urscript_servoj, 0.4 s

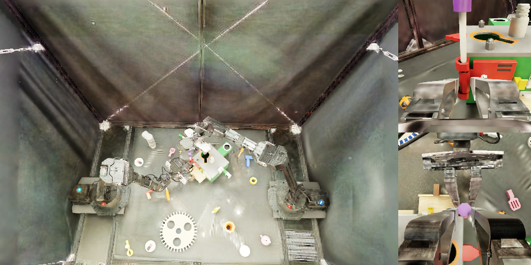R joints -32 33 -31 30 81 -80, 191 45 175, -36 36 -86, 71 71 0, 16. L joints 5 22 48 -46 -61 15, 180 54 68, 69 -67 -26, -70 -72 -1, 14. Camera -223 0 1250, 44 0 -90, 2 -100 1
servoj([-0.5655, 0.5734, -0.5329, 0.5259, 1.4125, -1.3889]) # right
rq_move(186) # right
servoj([0.0924, 0.3867, 0.8417, -0.7946, -1.0722, 0.2597]) # left
rq_move(194) # left

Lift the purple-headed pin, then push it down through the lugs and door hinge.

servoj([-0.5680, 0.5811, -0.4690, 0.5341, 1.3587, -1.4129]) # right
rq_move(255) # right
servoj([0.0925, 0.3866, 0.8417, -0.7966, -1.0726, 0.2569]) # left
rq_move(255) # left
